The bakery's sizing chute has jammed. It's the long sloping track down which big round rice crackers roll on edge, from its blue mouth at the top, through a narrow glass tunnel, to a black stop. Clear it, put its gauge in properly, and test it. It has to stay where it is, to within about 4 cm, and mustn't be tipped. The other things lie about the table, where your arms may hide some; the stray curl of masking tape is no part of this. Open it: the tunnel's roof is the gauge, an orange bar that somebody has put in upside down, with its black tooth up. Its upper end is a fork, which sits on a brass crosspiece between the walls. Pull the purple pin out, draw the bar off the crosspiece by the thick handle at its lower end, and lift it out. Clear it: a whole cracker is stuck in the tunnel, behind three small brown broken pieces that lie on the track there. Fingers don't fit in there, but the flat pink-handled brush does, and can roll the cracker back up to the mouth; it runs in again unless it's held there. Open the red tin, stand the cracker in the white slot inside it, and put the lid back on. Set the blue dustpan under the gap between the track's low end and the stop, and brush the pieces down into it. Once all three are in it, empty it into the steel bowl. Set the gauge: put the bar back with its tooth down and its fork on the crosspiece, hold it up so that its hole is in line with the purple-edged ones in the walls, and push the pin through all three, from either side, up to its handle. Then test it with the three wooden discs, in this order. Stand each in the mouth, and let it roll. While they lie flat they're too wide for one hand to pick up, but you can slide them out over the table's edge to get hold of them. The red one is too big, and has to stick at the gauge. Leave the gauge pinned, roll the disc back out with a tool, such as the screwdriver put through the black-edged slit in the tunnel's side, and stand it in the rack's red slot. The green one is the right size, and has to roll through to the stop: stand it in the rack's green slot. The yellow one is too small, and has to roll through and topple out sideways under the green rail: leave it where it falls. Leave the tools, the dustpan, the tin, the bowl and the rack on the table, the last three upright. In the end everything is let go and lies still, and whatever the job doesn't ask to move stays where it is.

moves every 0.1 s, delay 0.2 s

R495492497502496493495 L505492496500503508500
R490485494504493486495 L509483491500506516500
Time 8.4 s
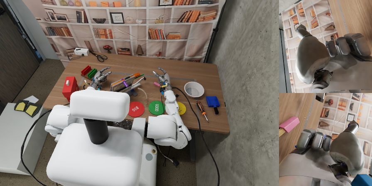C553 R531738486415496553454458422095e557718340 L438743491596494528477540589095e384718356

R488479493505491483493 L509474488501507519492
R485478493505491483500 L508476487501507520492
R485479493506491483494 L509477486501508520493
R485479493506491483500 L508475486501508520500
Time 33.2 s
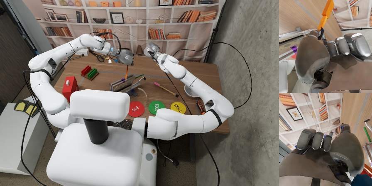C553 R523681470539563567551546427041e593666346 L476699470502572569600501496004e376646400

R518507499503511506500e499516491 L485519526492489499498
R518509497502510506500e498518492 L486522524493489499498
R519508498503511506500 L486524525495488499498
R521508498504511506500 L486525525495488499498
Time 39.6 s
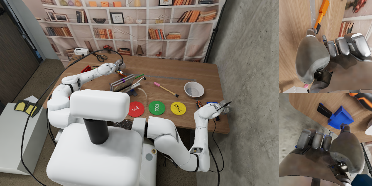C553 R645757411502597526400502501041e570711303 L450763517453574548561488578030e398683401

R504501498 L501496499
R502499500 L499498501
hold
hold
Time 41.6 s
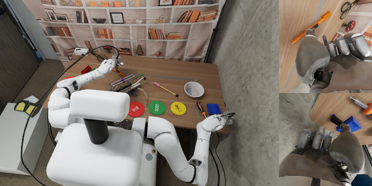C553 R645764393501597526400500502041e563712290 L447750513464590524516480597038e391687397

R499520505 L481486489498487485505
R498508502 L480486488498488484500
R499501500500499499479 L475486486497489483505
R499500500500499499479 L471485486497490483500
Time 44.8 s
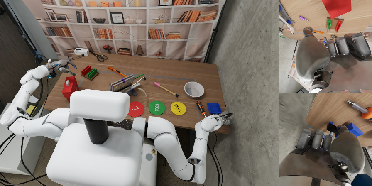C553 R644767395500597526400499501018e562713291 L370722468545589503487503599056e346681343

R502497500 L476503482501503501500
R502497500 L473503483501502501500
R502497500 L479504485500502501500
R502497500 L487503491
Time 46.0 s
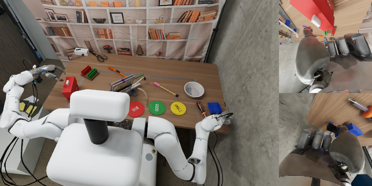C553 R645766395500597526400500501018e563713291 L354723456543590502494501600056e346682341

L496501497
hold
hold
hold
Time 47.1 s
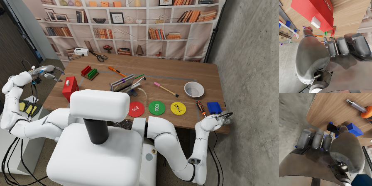C553 R641763397499597526400500498018e563712290 L354726455542591503494500600056e347684340

R470483518501492500490 L511521498
R470484518501491500490 L510519497
R469485518500491500490 L508517498
R469484519500492500490 L507516500
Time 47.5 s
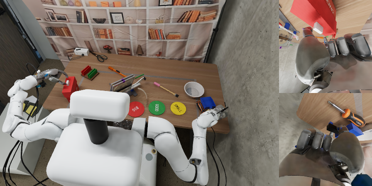C553 R630757404496596527401500487018e565711289 L358733455542591504493499600056e348687338

R479490512500495500490 L505510500
R478493513500494500490 L502504500
R473492515500493501490
R467490520500491501490
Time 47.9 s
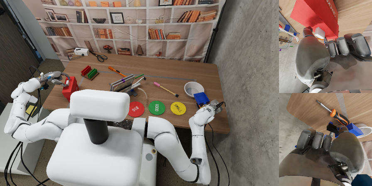C553 R621752410495596526402501478018e567709289 L360737454542590503493500600056e349689337

R479493513500494500490
R478495514500494500490 L500500501500500500482
R472496517500493500490 L500500501500500500482
R465494522501491500490 L500501500500500500492
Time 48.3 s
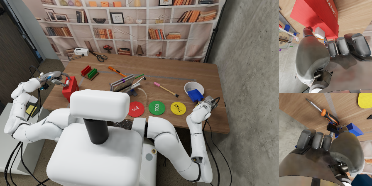C553 R612749415492596525405500469018e568708291 L360737455542590503493500600048e349689337

R477496514501494500490
R477498514500494501490 L500501500500500500481
R473499517500492501490 L500501500500500500480
R466498522501491500490 L500501500500500500489
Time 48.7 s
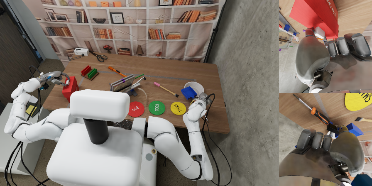C553 R602748422489596525408500460018e570708293 L360737455543590503493500600033e349689337

R477499514500494500490 L500501500500500500489
R476500515500494500490e507497509 L500501500500500501470
R472501518500492500490 L500501500500500501470
R466502520501491500490 L500501500500500500470
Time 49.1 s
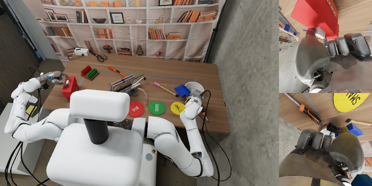C553 R592748428487596524413500451018e571708297 L360737455542591504493499600033e349689337

R478501513501494500490
R478503514500494500490
R474504518500493500490
R466504521500491501490
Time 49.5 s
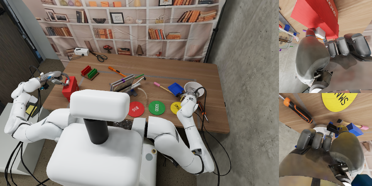C553 R582749434485596523418501443018e573708301 L360737455542591504493499600033e349689337

R478503514500494500490
R479505513500494500490
R474509516500493500490
R468511520501491500490
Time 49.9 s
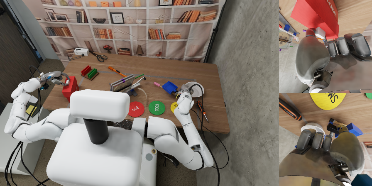C553 R572750440483596521424501435018e573709306 L360737455542591504493499600033e349689337

R479507514500494500490
R480510512500495500490 L500494499
R475513516500493500490 L500488499
R468517518500492501490 L500483500
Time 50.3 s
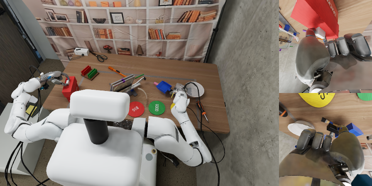C553 R563754446481596520430501429018e572711311 L360737455543590503493500600033e348689337

R480510512500495501490 L500486501
R480511512500495500490 L500483501
R477514516501493500490 L500478500
R469519518500492501490 L500471501
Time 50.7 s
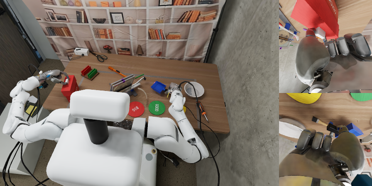C553 R554759451479596519436501423018e571712316 L360732454543590503493500600033e348687336

R481513511500495500490 L500480501
R480511512500496500490 L500482500
R476514516500495500490 L500479500
R475514514500495500490 L500478501
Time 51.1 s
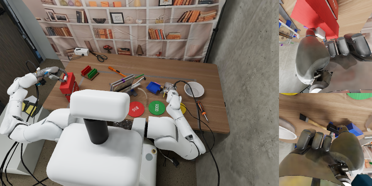C553 R545765456478596517443501418018e568714322 L360725454543590503493500600033e347685335

R478512513 L501486501
R477511515 L501495500
R472507516 L501497500
R472503516e489503521 L500496500
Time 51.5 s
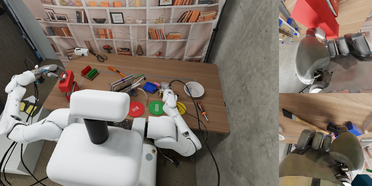C553 R536770462477596516446502416018e564716328 L360720455542590503493500600033e346684334

R472500516e489502521 L500496501
R471499517 L500496501
R473500515 L500496501
R477501513 L501496501
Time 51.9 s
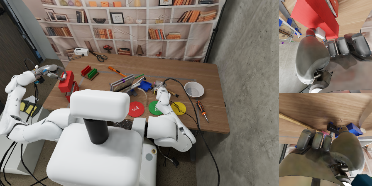C553 R525771468477596516446501416018e559718335 L360720455542591503493500600033e346684334

R488501507 L501496501
R495500503 L501496500
R500500501500500500527 L501496500
R499499501500500500527 L501496501
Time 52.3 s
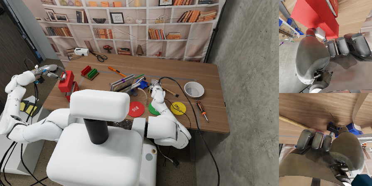C553 R520772471477596516447501416018e555719339 L360720455542591503493500600033e346684334

R499499501500500500521 L501496501
R499499501500500500505 L501496501
L501496501
L501496501
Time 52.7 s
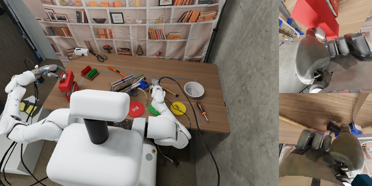C553 R520772471477596516446501416040e555719340 L360720454542591503493500600033e346684334

L501496501
R503491498 L500497500
R505483496 L500498500
R508478497
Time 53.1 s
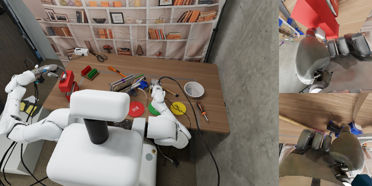C553 R520771471477596516447501415041e556719340 L360720455542591503493500600033e346683334

R505487497
R504491497
R504492497
R505491498
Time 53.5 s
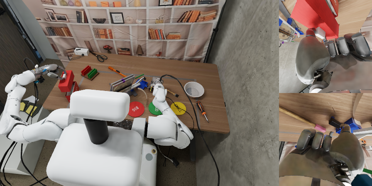C553 R522765470477596516447501415041e558718339 L360720455542591503493500600033e346683334

R504492498
R503493497
R503493497
R504493498
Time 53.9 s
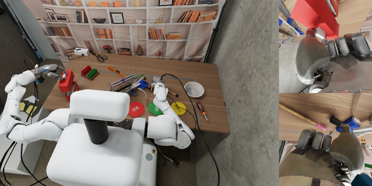C553 R523761469477596516447501415041e560717339 L360720455542591503493500600033e346683334

R504494498
R503497499
hold
hold
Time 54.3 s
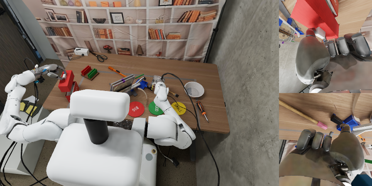C553 R524759469477596516447502416041e561716339 L360720455542591503493499600033e346683335

hold
R507501508496502494500 L512506504500502500490
R514501518493504489500 L524512508501505500490
R512497524494504488500 L532517509501506500490
R509498521494503489500 L531517510501506500490
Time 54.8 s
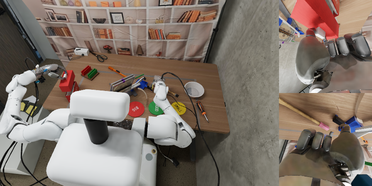C553 R528760472485598512444501417041e560715344 L364722456543590503496499600033e346684336

R508500518493503490500 L532517509500506500490
R505499512496502494500 L520510506500504500490
R504499511497502495500 L519510505501504500490
R507502511496502493500 L525515505501505500490
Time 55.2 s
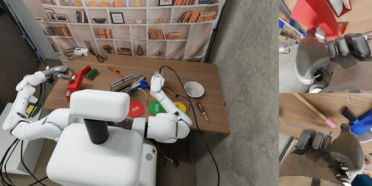C553 R531759479498600505441503420041e557710357 L376728458543590500504499600033e348686340

R508500515495503491500 L531522503500506500490
R506500510497502494500 L521513503500504500490
R503505507498501497500 L520514501500504500490
R505511504498501497500 L523519499500505500490
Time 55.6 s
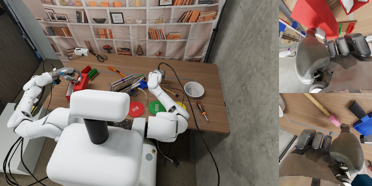C553 R534759483507600499438504421041e554707364 L385735459543590497510498599033e350689344

R504512505498500497500 L527525496499506499490
R503518504 L522526496499505499490
R502524502 L517527496500504500490
R502529498 L510529498
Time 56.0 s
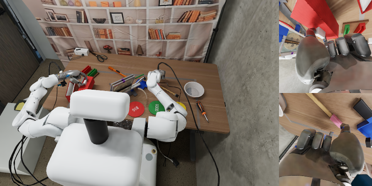C553 R536764485511599497438505422041e551706366 L394743458543590494518499598033e353693347

R503531497 L504530499
R502519498 L501525501
R501507498 L501520501
R500500500501500500479 L501509502
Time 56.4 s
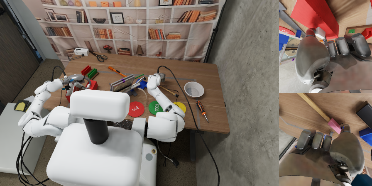C553 R537774484511599496438504422041e549708366 L396754457542590493520499598033e356697349

R499500501501500500479 L501504501
R499501500500500500492
hold
hold
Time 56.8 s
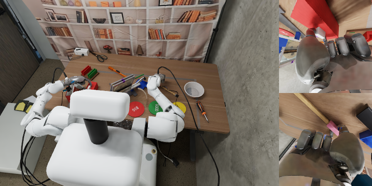C553 R537774484511599497438504422020e549709365 L396756457542590493519499598033e357698350

hold
hold
R500499500500500500479 L500500500500500500529
R500499500500500500479 L500500500500500500529
R500499501500500500485 L500500500500500500524
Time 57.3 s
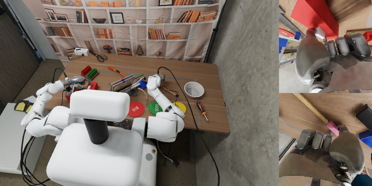C553 R537774484511599497438504422018e549709365 L396756457542590493519499598033e357698350

R500499501500500500485 L500500500500500500505
R500499501500500500485
hold
hold
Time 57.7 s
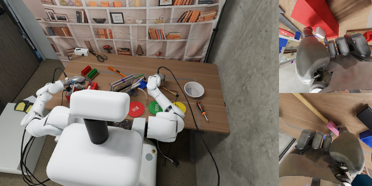C553 R537774484511599497437504422018e549708366 L396756457542590493519499598056e357698350

R499489500
R499478500
R501469502 L498492500
R501468502 L496485501
R500481502 L493481502
R499492502 L493484501
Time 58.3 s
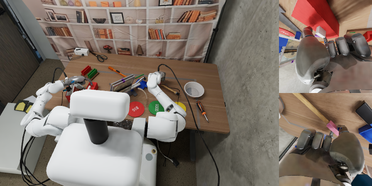C553 R537765484511599496437504422018e551706366 L396754458543590493520499598056e356698350

L495487500
L497493500
L497494500
L497493500
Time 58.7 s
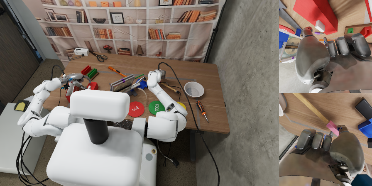C553 R537763484511599497438504422018e552706367 L394749458543590493519498598056e355696349

L497491500
L497492500
L497493500
L497495500
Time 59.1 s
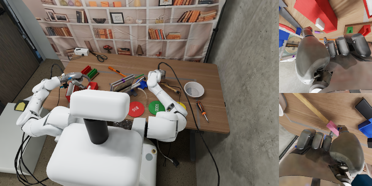C553 R537763484511599497438504422018e552706367 L394746458543590493519498598056e354694349

L498497500
hold
hold
hold
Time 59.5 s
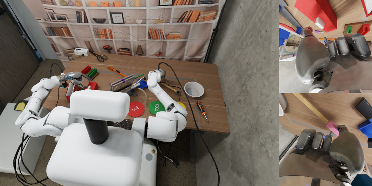C553 R537763484511599497438504422018e554706365 L393745458542590493519499598056e353694347

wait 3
R505487498505499504490 L505490492500499495500
R509474496509499508490 L510480484501498490500
R515462495513498512490 L515473472501497486493
R511457495515497514490 L518472464501496484493
R515454494515497514490 L519476460501494483493
R513453495515497514490 L519482460501492483500
